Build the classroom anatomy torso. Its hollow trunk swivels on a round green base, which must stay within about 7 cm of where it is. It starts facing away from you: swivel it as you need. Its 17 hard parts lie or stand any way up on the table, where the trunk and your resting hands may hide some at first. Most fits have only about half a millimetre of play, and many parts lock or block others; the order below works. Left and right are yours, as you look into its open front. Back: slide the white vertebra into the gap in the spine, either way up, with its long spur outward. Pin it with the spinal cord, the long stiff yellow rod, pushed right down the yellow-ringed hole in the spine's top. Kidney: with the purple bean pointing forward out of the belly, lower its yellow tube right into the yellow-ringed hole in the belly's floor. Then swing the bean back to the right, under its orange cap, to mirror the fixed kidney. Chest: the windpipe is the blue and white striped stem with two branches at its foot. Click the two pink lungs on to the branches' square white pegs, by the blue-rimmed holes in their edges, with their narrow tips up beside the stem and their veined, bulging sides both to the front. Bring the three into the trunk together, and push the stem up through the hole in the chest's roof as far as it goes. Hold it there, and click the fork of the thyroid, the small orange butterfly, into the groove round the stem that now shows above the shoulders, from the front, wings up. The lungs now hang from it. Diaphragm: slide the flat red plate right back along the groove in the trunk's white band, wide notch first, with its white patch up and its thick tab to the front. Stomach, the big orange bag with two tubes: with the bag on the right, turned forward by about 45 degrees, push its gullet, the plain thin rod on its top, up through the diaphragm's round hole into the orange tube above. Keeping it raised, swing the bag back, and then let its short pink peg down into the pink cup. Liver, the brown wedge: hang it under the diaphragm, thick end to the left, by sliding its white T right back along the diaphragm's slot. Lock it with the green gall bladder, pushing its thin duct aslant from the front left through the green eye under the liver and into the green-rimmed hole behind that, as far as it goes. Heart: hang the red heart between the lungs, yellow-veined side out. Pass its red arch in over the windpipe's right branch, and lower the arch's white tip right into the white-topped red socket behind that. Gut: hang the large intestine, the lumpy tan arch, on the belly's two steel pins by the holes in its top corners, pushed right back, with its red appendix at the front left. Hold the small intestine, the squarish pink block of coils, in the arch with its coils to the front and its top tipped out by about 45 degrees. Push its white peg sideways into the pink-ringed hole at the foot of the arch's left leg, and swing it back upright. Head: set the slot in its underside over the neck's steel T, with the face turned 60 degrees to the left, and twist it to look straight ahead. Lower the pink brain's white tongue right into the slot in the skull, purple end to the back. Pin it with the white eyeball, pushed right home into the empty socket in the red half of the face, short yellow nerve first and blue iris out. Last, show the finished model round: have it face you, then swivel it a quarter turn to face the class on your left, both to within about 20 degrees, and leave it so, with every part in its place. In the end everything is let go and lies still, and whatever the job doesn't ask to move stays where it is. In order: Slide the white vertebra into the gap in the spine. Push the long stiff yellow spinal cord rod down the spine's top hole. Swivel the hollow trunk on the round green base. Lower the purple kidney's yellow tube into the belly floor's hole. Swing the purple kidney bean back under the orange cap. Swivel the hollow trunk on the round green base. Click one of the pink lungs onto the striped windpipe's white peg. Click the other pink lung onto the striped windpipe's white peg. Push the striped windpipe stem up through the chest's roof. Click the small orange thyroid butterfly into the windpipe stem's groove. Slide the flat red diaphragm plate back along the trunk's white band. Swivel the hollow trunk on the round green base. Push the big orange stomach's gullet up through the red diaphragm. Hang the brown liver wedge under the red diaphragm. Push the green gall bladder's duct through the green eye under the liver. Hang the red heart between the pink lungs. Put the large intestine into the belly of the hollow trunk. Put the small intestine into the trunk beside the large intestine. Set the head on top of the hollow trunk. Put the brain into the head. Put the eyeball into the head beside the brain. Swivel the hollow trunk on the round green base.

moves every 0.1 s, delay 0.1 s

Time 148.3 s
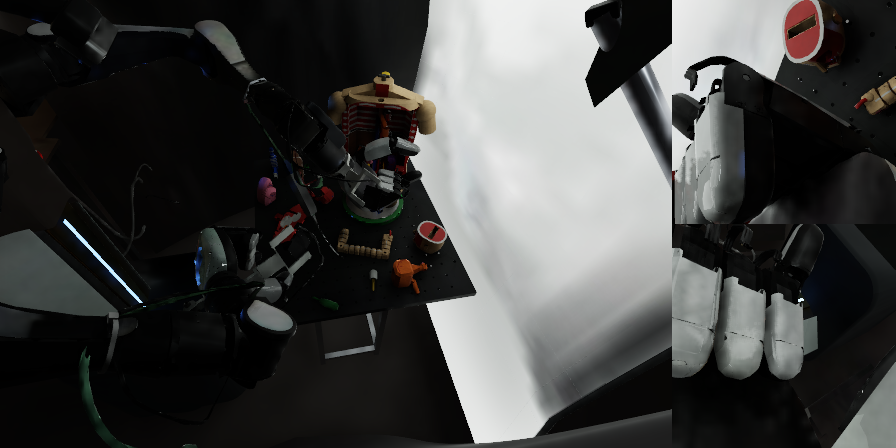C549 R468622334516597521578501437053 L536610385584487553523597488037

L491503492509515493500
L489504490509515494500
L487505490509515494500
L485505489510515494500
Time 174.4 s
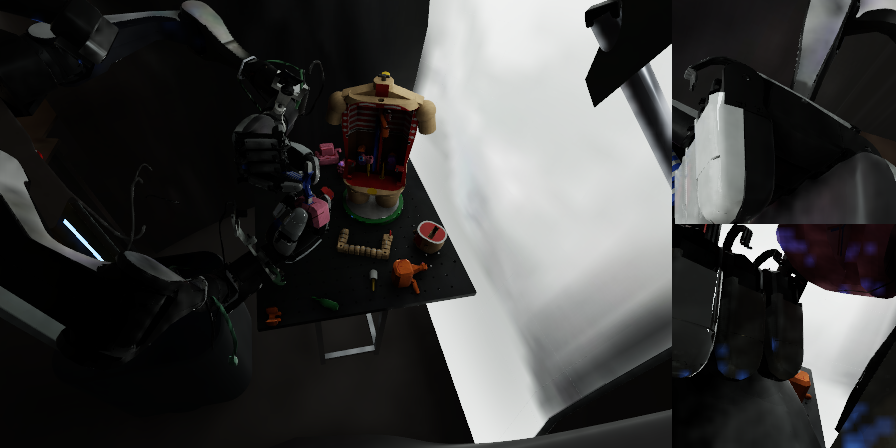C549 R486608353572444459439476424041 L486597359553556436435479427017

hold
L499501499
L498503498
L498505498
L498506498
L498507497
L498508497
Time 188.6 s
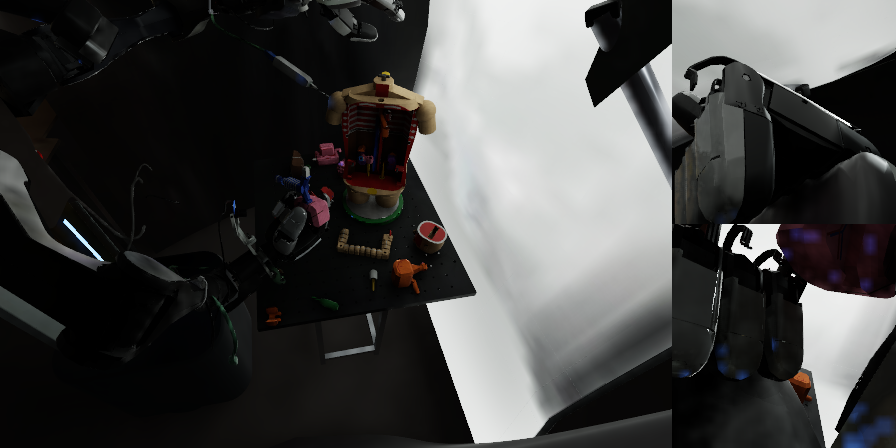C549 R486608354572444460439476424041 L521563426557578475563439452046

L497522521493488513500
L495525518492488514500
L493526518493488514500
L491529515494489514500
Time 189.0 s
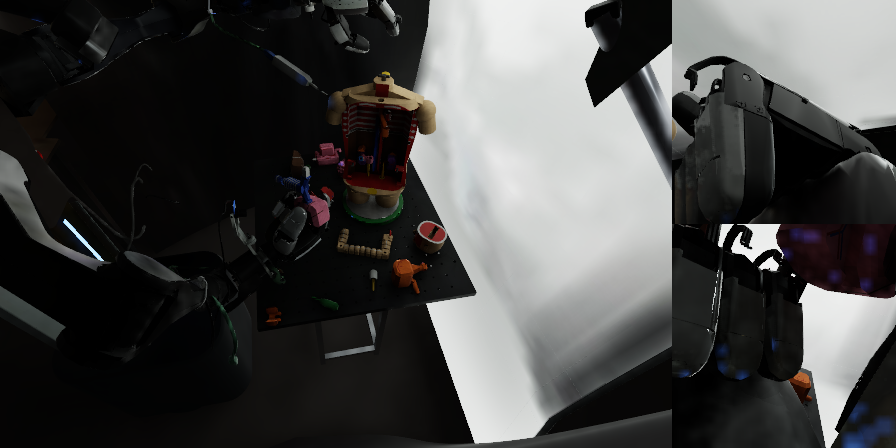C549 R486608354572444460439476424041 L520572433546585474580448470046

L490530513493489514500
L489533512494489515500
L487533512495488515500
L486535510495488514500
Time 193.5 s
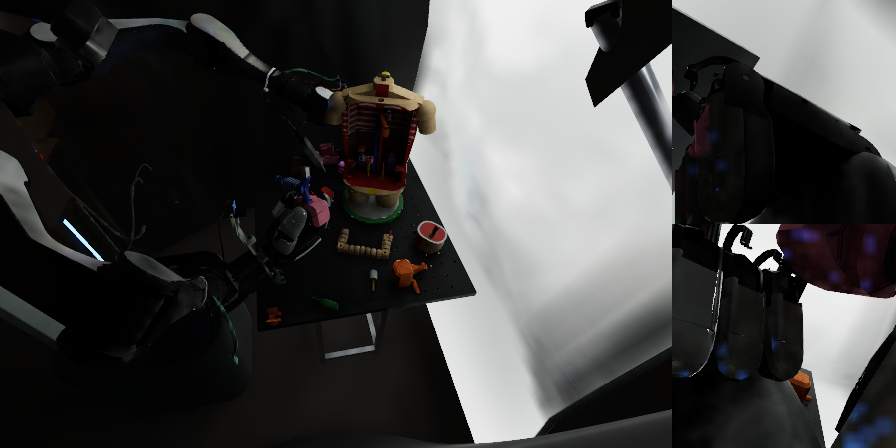C549 R486608354572444460439476424041 L522652451531588463577499563047

L501506499500500501474
L500503499500500501474
L500500499500500500484
L500500499500500500487
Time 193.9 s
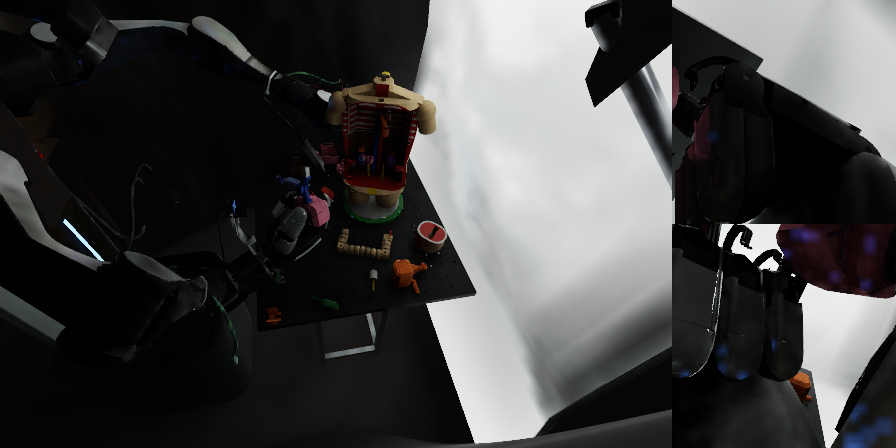C549 R486608354572444460439476424041 L522654450531588464577499564039

L500500500500500500487
L500500500500500500487
L500494500
L500487500
L498471503
L496457507
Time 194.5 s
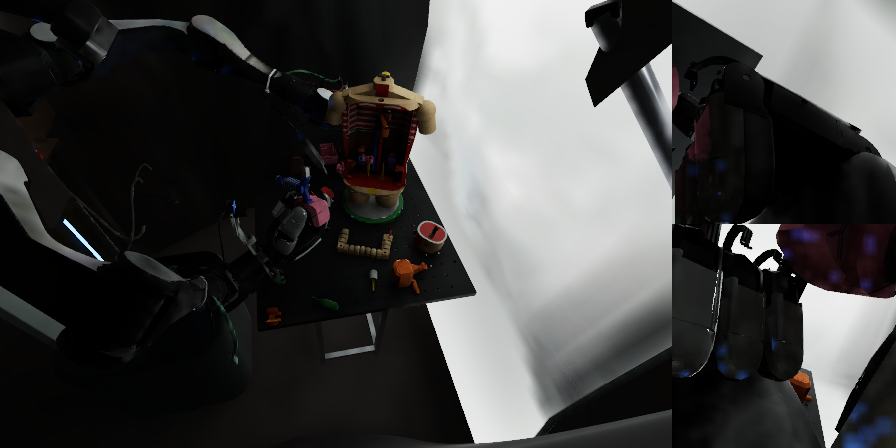C549 R486608354572444460439476424041 L522651450529588464578500563039

L498468508
L499486507
L498499504
hold
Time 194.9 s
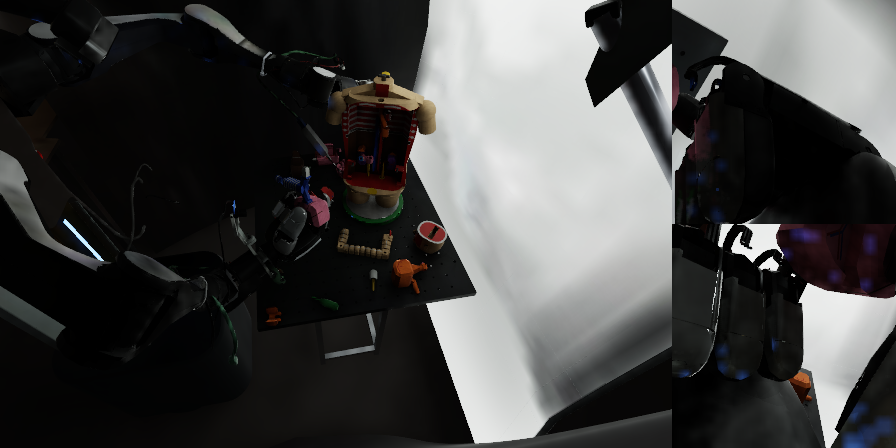C549 R486608354572444460439476424041 L522641452531588464577499564039

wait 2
R503494500494500500490 L493489494494498498490
R506489501488499500490 L486477488488497496490
R507488499489499499490 L486476491489497496490
R507486497489499499490 L484476493489497496490
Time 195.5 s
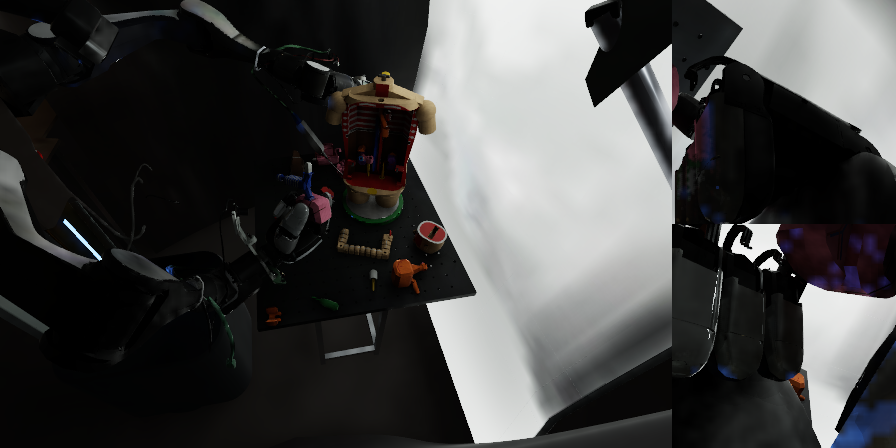C549 R487606354573441466440469426041 L519637447534583456576504565039

R505487498487499499490 L480475489488496496490
R504488497488499499490 L481477490489497497490
R504488496489499499490 L480477488489498497490
R503489497487499500490 L477477487488497496490
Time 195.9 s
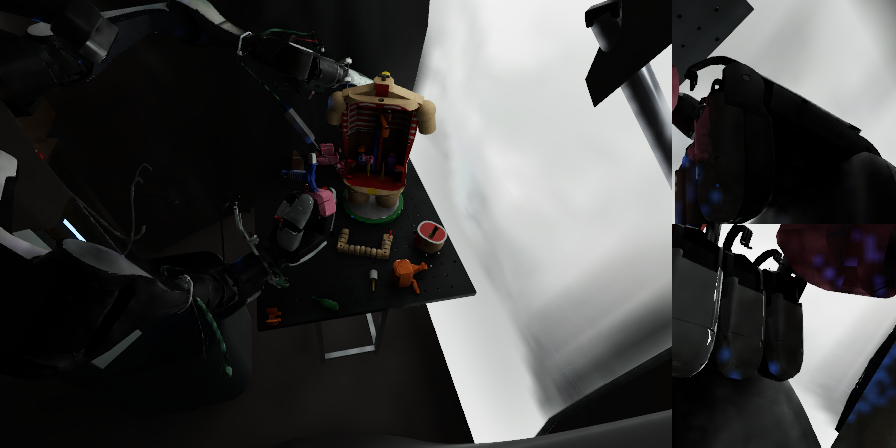C549 R489603354573436477441458431041 L512629443539574445574510567039

R502489497488499500490 L478479487489497496490
R500489496488499500490 L476480486489498497490
R499490496487499499490 L475480484488498498490
R499491495488499500490 L476480484488497497490
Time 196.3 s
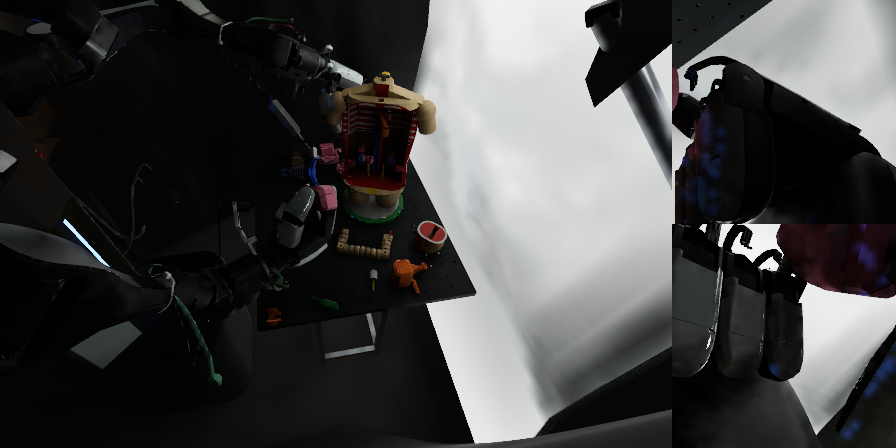C549 R489600354574433490443446438041 L504621436544562435572518567039

R499491495488500500490 L475481484488497497490
R497492495488500500490 L473482482488498498490
R496492495489499501490 L474483482488498498490
R495493494488499501490 L475483481488498498490
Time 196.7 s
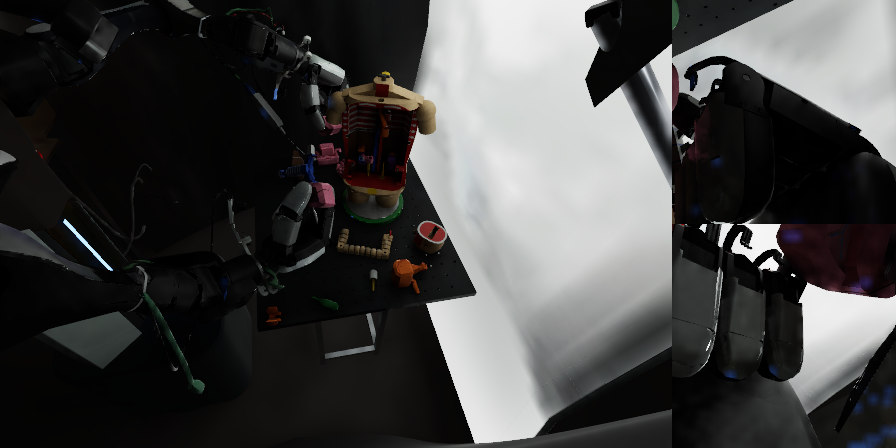C549 R488598353575434503445436447041 L494614428549548427571527565039

R493493493487499500490 L475483480487498498490
R493494494488499500490 L476484480488498498490
R492495493487499501490 L477485479488497498490
R490496493486499502490 L476484478487497498490
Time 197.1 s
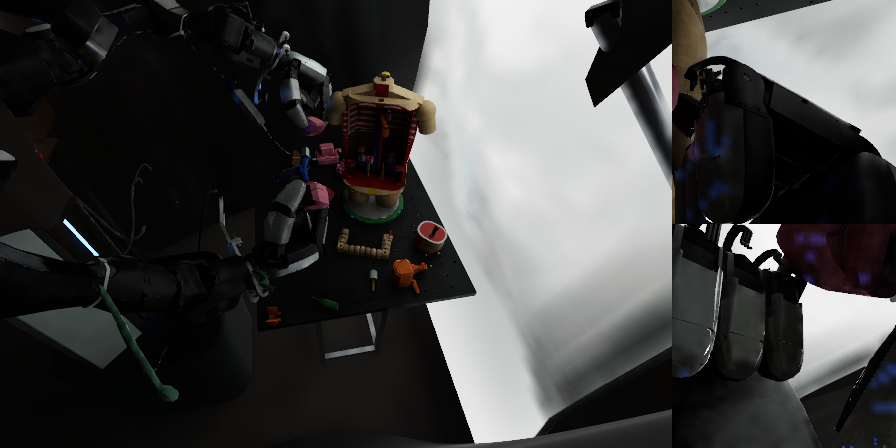C549 R485597351576436515447427458041 L485607420553533422569537562039

R491496493488500501490 L479486481489498499490
R496496495494500500490 L480486480488497499490
R499497497 L481484476486496499490
R500498499 L485488481490498499490
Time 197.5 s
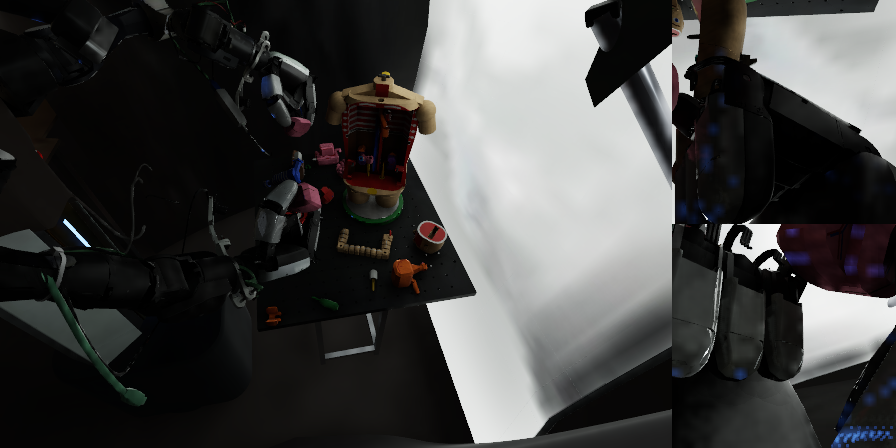C549 R483596349576440524448421467041 L478601411557518420567547558039

L487487480489498499490
L488484477485496499490
L492483475483495500490
L496484473483495500490
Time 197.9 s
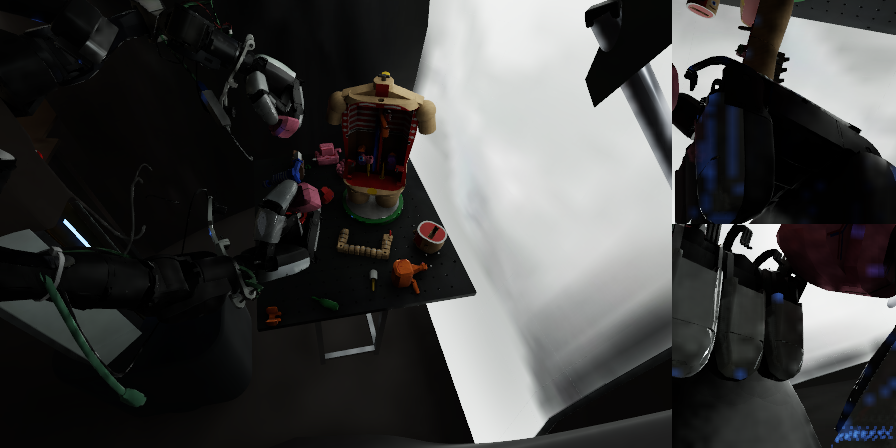C549 R483596349576440525448421467041 L473596403562501422564557552039

L504485475484494500490
L508486474485494501490
L515488474485494502490
L519489474486494502490
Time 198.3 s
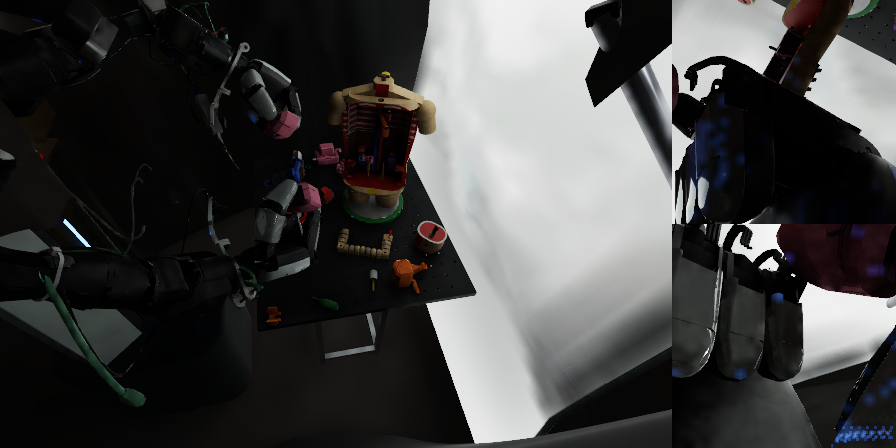C549 R483596349576440525448421467041 L475589393570482431559569542039

L514494483492497501490
L513497484494498501490
L515498486493496501490
L515498486494497501490
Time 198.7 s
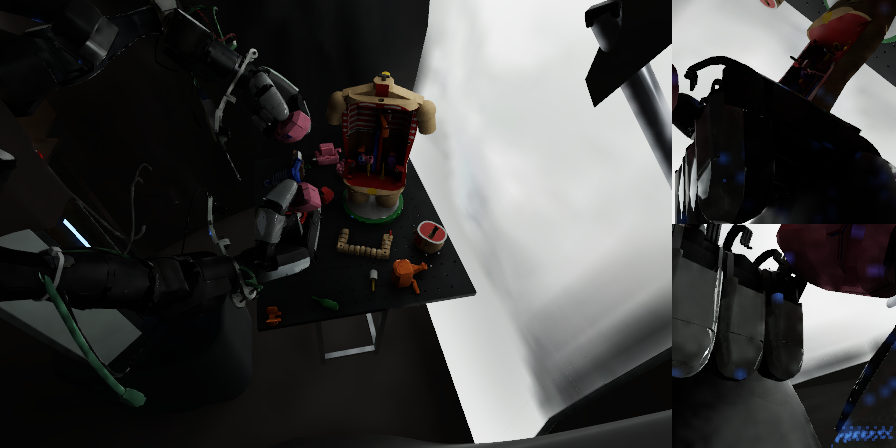C549 R483596349576440525448421467041 L481586387575475439554576536039

L512498486495498501490
L510498490496498501490
L505501491
L502502492
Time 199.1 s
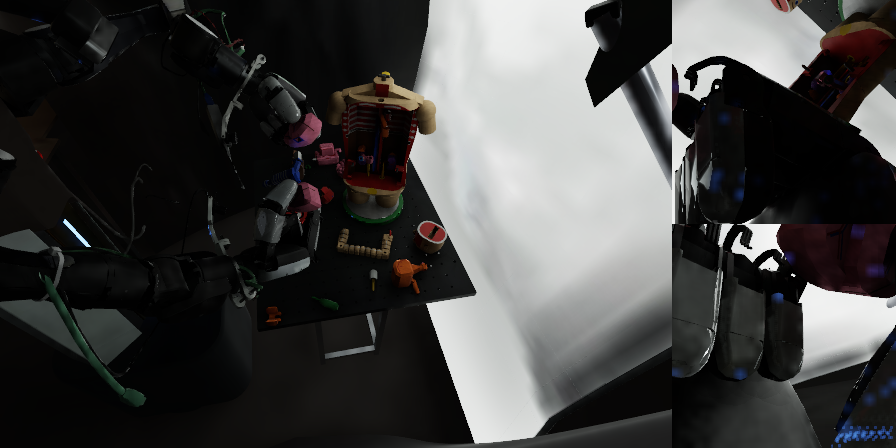C549 R483596349576440525448421467041 L485586383578472444552579532039

L500503492
L501503492
L501503493
L501503493
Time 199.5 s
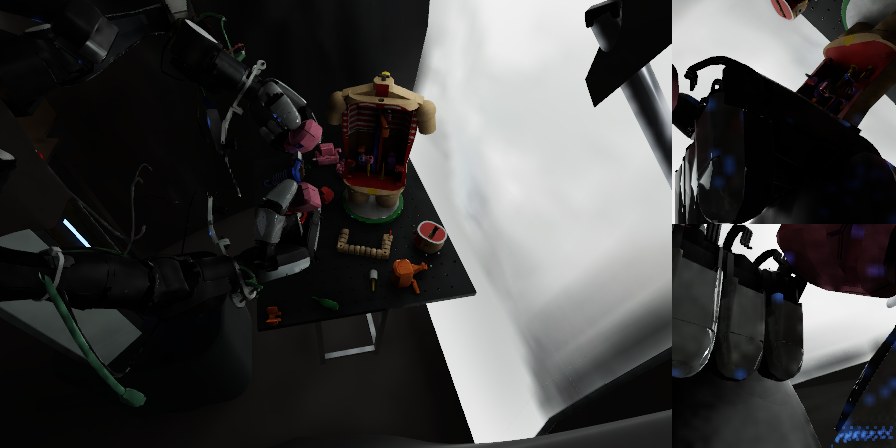C549 R483596349576440525448421467041 L485587380578472444552579532039

L501502496
L501501498
hold
hold
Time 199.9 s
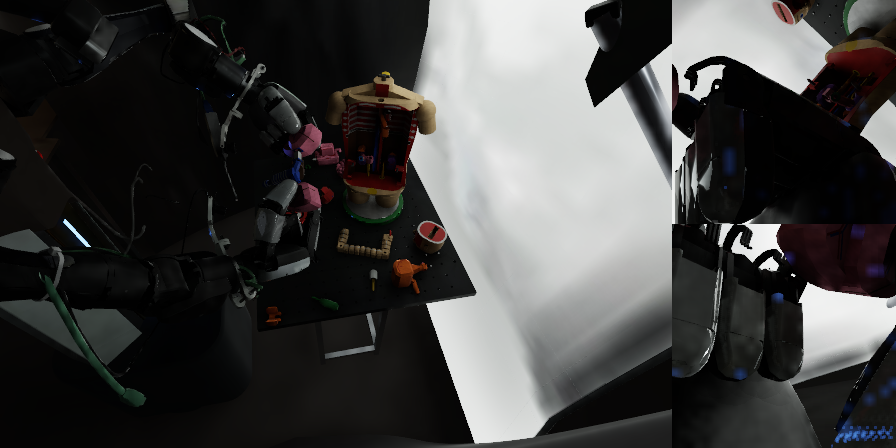C549 R483596349576440525448421467041 L485587378578472444552579532039

hold
L500499499
L499498497
L498498495500499500490
L498498495
L499497494
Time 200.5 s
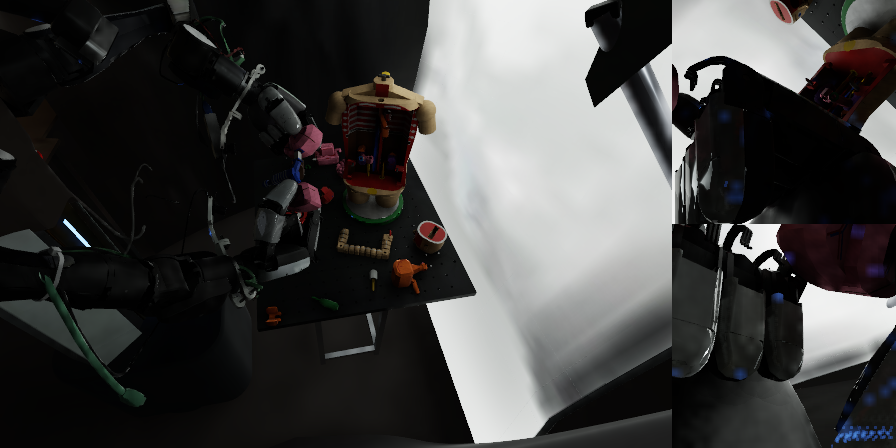C549 R483596349576440525448421467041 L486588378579472445551579533039

L500496495500499500490
L501497495
L501497495
L500498495
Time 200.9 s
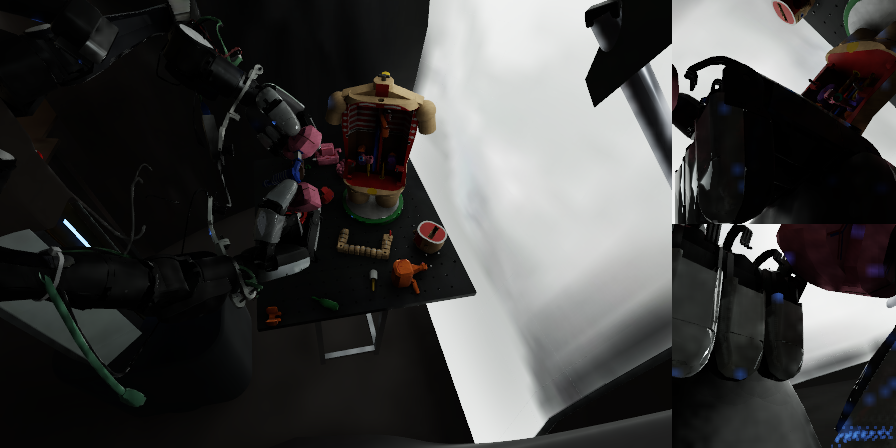C549 R483596349576440525448421467041 L485587376579472446551579534039

L500499495
L500500496
hold
hold
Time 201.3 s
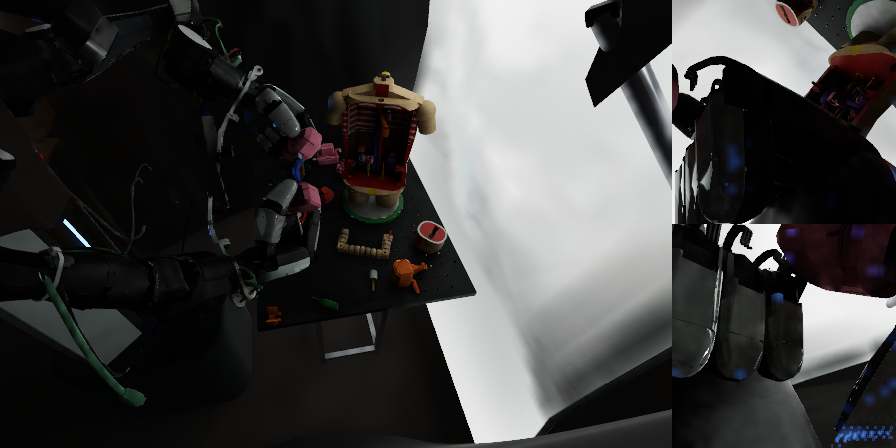C549 R483596349576440525448421467041 L485587375579472446551579534039

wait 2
L501500498
L501502495
L500502495500499505490
L498502495501497510490
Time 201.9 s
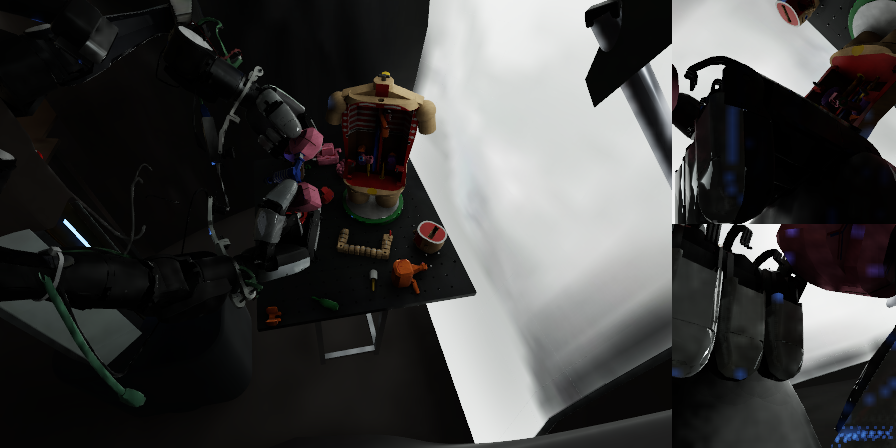C549 R483596349576440524448421467041 L486587374580473447550580534039

L499499496500500502490
L500499496500504492490
L499501497500506488490
L498502497500506488490
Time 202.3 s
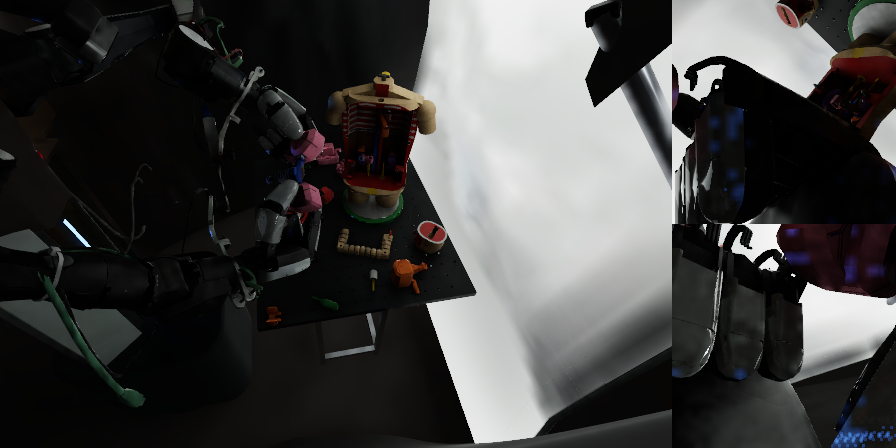C549 R483596349577440523448421467041 L487586373579472446551579534039

L498503496500502498490
L497504495500498508490
L497504492500498508490
L497503489500501503490
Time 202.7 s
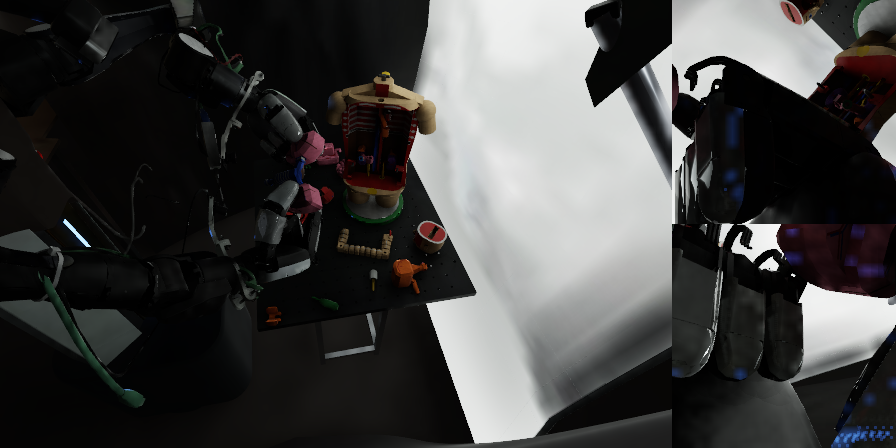C549 R483596348577440524448421468041 L487587373579471447552578534039

L497503488
R498499502 L497504491
R497499503 L496504491
R497500503 L495504492
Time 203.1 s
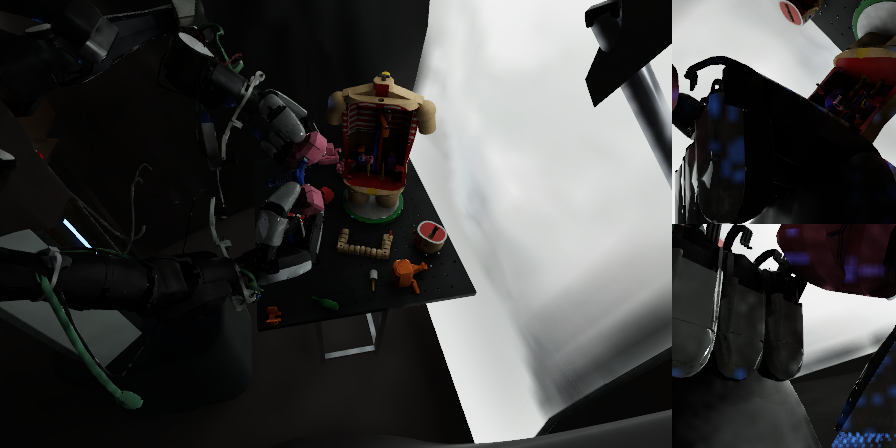C549 R484596347577440523448421468041 L488587372580471448551579535039

R497500503 L495504492
R497500503 L495504493
R497499503 L495503493
R497499503 L496503493
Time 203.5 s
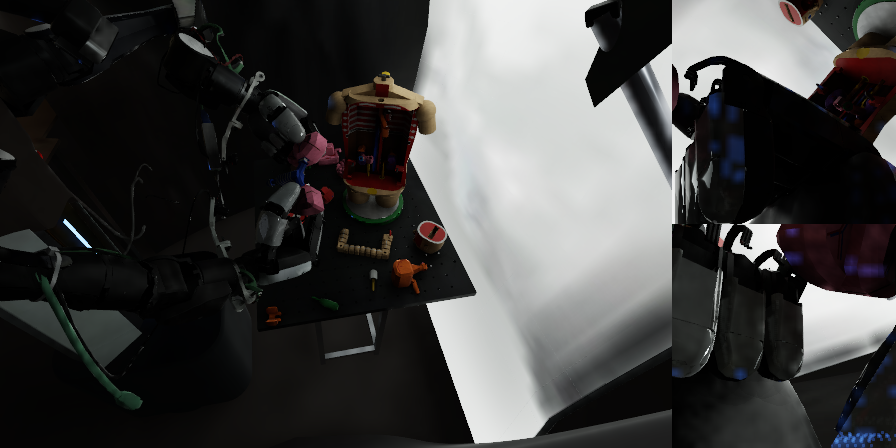C549 R484596347577441523448420468041 L488587372580471448551579535039

R498499503 L496503493
R498499503 L496502494
R498499503 L496502494
R498499502 L496502494
R499499502 L496502494
R499499502 L496502494
R499499501 L496502494
R499499501 L496502494
R499499501 L496502494
L496502494
L496502494
L496502494
L496502494
L496502494
L497502495500507503490
L498502495500512505490
L497500496503508504490
R501498499 L497499497507502502490
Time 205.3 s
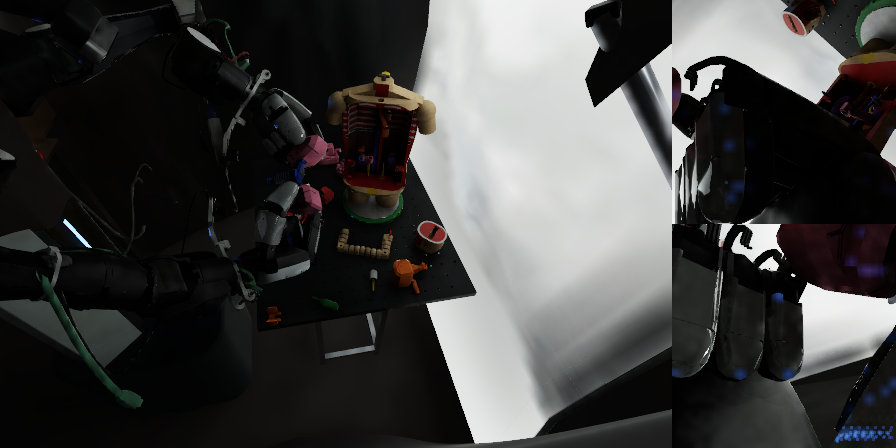C549 R483596348577441524449420468041 L488588371577474441552579532039

R502499499 L496501496502501501490
R502499499 L497504496495501501490
L496506496491501501490
L495506497491502501490
